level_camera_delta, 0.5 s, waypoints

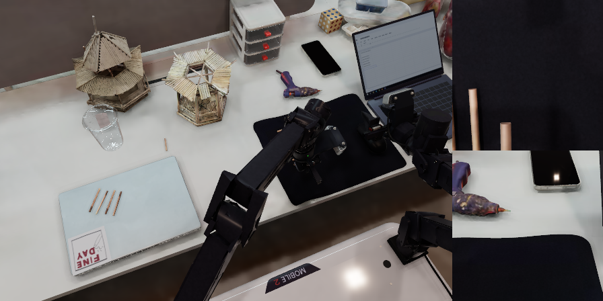R 396 740 578, -32 35 88, 94 0 34, 58. L 213 821 470, 25 95 18, 34 9 -94, 3. Camera 872, 0 85 53, 100 0 0

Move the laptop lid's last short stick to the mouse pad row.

R500500499500500500501 L502494503502501497497
